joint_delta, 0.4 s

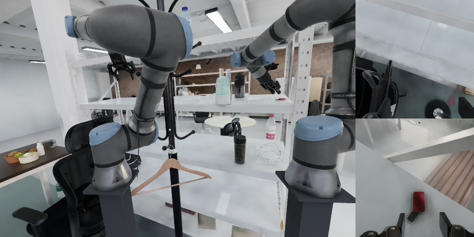R joints -69 -95 -103 -76 46 94, 579 -485 484, 21 -66 -72, -95 -31 1, 48. L joints -44 -53 -111 -85 70 41, 373 429 622, 48 0 -88, 1 -100 1, 87. Camera -565 -1 588, 97 14 -21, 13 -99 -7

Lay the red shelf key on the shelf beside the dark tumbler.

R490487511499501505501
